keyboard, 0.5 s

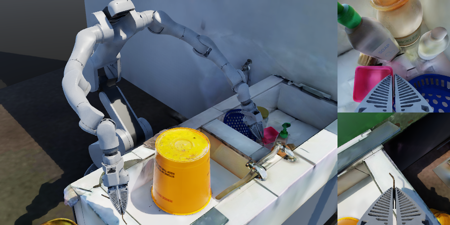R -184 1146 989, 15 92 -37, -99 11 -13, 4. L 530 1328 1683, 42 89 -17, -86 33 -38, 3. Camera 1218, 0 56 83, 100 0 0

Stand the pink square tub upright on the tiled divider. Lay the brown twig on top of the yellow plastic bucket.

R> d1 r16 x4 L> a3 r25 s2 q1 x3
